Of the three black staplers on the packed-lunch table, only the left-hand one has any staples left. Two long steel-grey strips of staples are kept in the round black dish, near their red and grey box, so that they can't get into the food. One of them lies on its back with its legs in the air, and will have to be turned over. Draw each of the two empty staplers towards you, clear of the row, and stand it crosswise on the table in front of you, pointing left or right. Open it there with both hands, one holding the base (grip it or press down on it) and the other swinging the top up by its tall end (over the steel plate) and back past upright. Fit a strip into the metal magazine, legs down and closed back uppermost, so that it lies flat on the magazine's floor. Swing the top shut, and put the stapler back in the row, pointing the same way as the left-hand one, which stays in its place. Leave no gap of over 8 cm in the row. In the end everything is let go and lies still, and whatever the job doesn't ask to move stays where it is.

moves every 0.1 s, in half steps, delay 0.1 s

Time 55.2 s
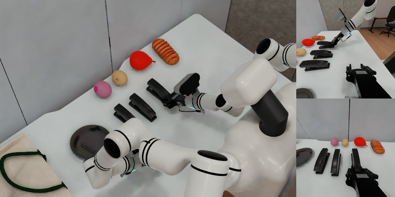C556 R514855493441565548564501577031e595766477 L507852432558565550566500425047e481750387

R548488486504464501490
R549492478502464500490
R550496476502464500490
R548496476502464500490
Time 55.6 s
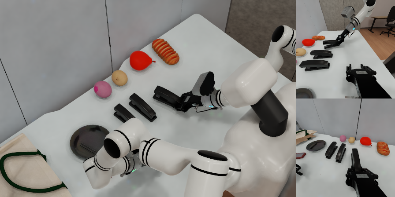C556 R523854486430564531541501591031e607760485 L507852432558565550566500425047e481750387

R548496476502462500490
R540496473502462500490
R538498473504462499490
R530498472504462499490
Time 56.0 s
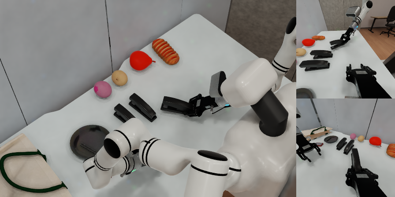C556 R531854478424564510514502599031e615755488 L507852432558565550566500425047e481750387

R522498471504462501490
R510498469504460501490
R500498466506460501490
R491494464506460503490
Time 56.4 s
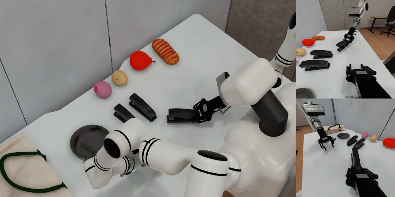C556 R536854470425565489487501599031e614751490 L507852432558565550566500425047e481750387

R485492458501460504490
R478490455503458504490
R476490452503458504490
R476492450501458504490
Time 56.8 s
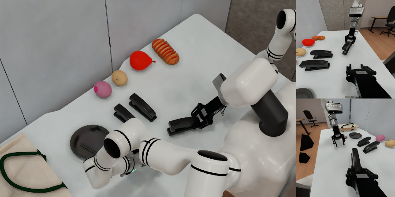C556 R534854462431565469460501592031e603749490 L507852432558565550566500425047e481750387

R478496453499462504490
R480496465499474504490
R484498472500480502490
R489504474500480502490
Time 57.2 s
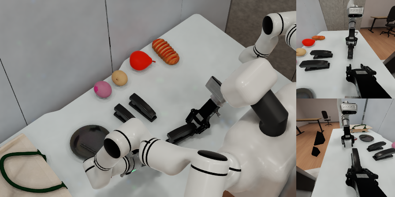C556 R532855455438565456443501582031e594750487 L507852432558565550566500425047e481750387

R487502474502482502490
R491502477500486502490
R494500487498492502490
R497504492500494502490
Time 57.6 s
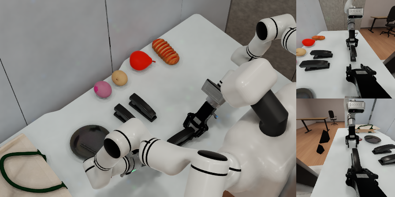C556 R530855452442564451435500576031e590752485 L507852432558565550566500425047e481750387

R497508492
R499508494
R499506494
R499506494
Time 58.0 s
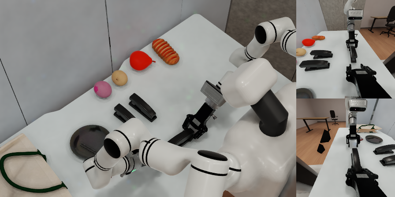C556 R530857451442564450434499575031e590754483 L507852432558565550566500425047e481750387

R499504496
R501502496
hold
hold
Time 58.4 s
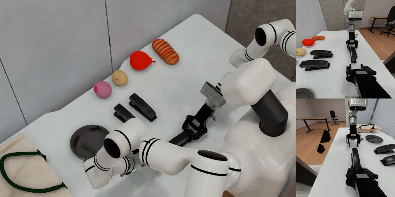C556 R530858451442564450434499575031e590755483 L507852432558565550566500425047e481750387

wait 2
R500500498500498500514
R500500498500498500514
R500500500500500500511
hold
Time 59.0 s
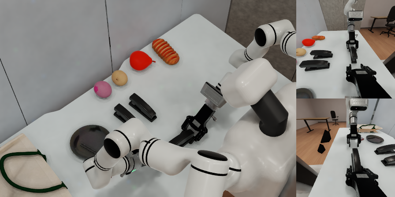C556 R530858450442564449434499575042e590755483 L507852432558565550566500425047e481750387

hold
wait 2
R496496497503500496500 L509506507
R493492495507500493500 L518512515
R481480491514500486500 L533516527
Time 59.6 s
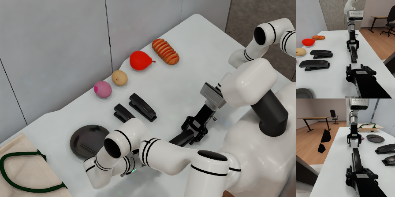C556 R530858449444566450434500575043e587750483 L509853433557565550566500425047e482751388

R477474489519502478500 L540518534
R470468486523500477500 L540516532
R472474486523500475500 L535514527
R479482491514500486500 L522508517
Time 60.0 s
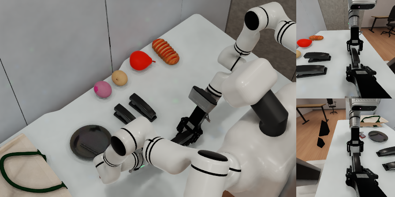C556 R525853446457582462435501576043e576736481 L515856439557565550566500425047e485753391

R481490487513498490500 L515506512
R488500486514498484500 L511506510
R481494477512496487500 L511506508
R484498484511496491500 L509504505
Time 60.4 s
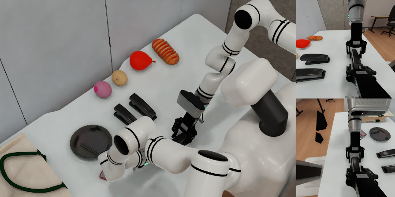C556 R521852444464588470435500576043e567727474 L517858441558565550566500425047e487754392

R490500485509498491500 L505502505
R490502487509498491500 L504502503
R488500486507496491500 L504502503
R489500489505496495500 L504502501
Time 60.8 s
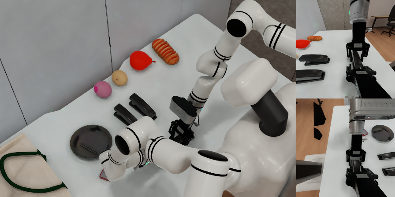C556 R520852443471592475436500577043e560724464 L518858442558565550566500425047e487755392

R490498485504494497500
R493500489505498495500
R493500491
R497500492
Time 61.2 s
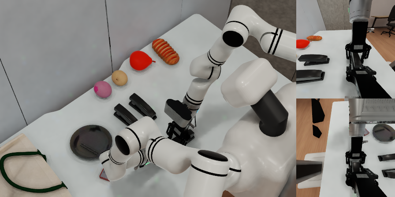C556 R518852441474594478435500576043e556723457 L518858442558565550566500425047e488755392

hold
hold
hold
R500502498500500500481 L500500500500502500460
R500500500500500500481 L500500500500502500460
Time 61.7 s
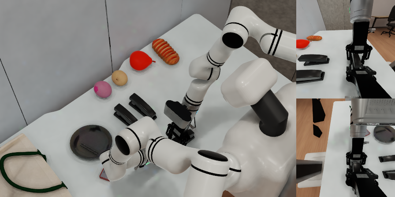C556 R518852441474594478434500576036e556723456 L518858442558564550566500425034e488755392

R500500500500500500488 L502500498500500500466
L500500498500500500470
L498502498500500500470
L498500500500502500470
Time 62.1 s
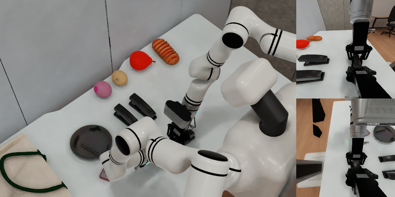C556 R518852441474594478435500576028e556722456 L518858442558564550566500425031e488755392

R504486501497500504506
R506472503495500505500
R511458511491502509500
R514450516489502511500
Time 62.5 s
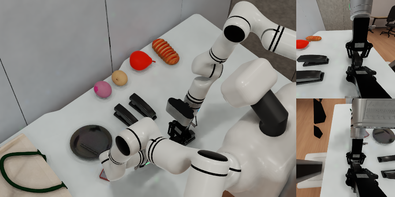C556 R519847441470592475433498574029e559719462 L519858442559564550565500424031e488756392

R521450523487506510500
R523454525488504513500
R529458528488504513500
R532462532489504511500
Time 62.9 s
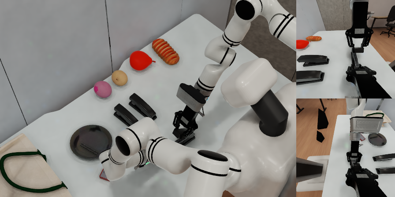C556 R524838445462587468434499575029e569715475 L518858442558564550565500424031e488756392

R536470535489504511500
R538476535488502513500
R541484538489502511500
R543490540490502511500
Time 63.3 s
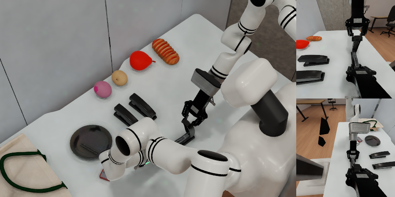C556 R531833452455580461434500575028e580715484 L518858442558564550565500424031e488756392

R541498540490502511500e558526538
R543504542489502511500
R543514542490502511500
R539520537491504509500
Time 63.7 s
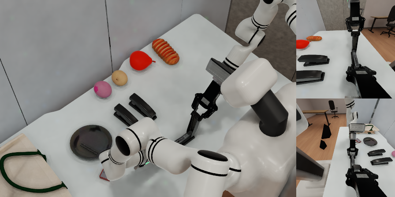C556 R538832458449574455433500575028e589720490 L518858442558564550565500424031e488756392

R527516526495504505500
R521518521497502504500
R519518521495500505500
R521520521496502503500
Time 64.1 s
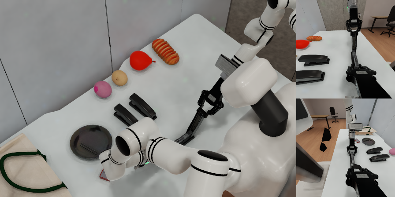C556 R543835463445568452434499575028e595728493 L518858442558564550565500424031e488756392

R518520516498502502500
R513514512
R509512509498502502500
R509512509
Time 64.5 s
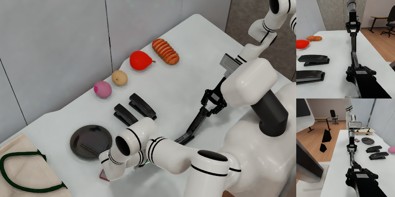C556 R546837465443566450434500575028e598733493 L518858442558564550565500424031e488756392

R511516510498502502500
R509514509
R509514509500500502500
R505508507
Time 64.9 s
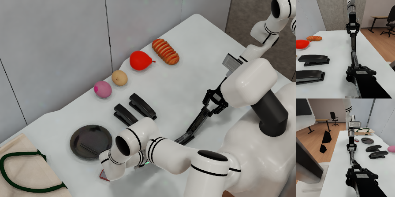C556 R547839466442564449434499575028e600737493 L518858442558564550565500424031e488756392

R503506504
R499504504
R499502504
hold
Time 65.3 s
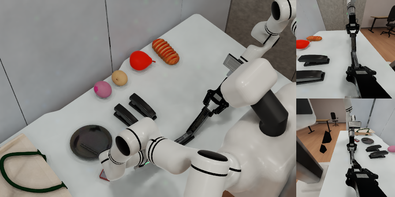C556 R548840466442563449434499575028e600738493 L518858442558564550565500424031e488756392

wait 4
L502500500500500500514
L502500500500500500514
L500500500500498500511
L497498506
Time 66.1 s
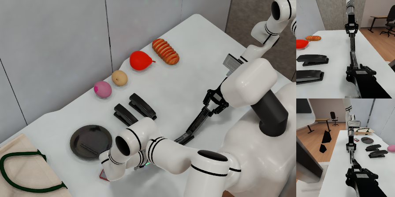C556 R548840467442564450434499576028e600738493 L519858441558564549565500424043e488756392

L497498506
L497498506
L499498504
L494484497500496500500
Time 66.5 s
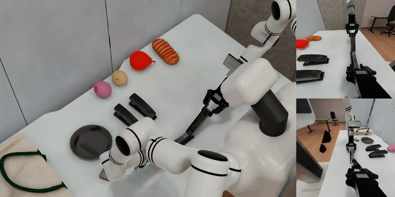C556 R548840467442564450434499576028e600738493 L518858442558565550565500424043e487754392

L489470492500492500500
L471452490498484500500
L459440489496476499500
L446458497494468501500
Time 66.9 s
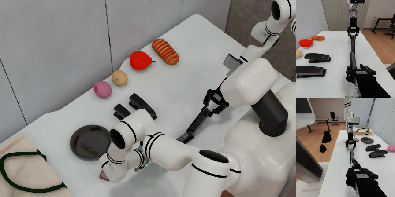C556 R548840467442564450434499576028e600738493 L516851439554565553571498430043e484747393

L439480504494464501500
L439492500494462501500
L441496500494462499500
L442498498492462499500
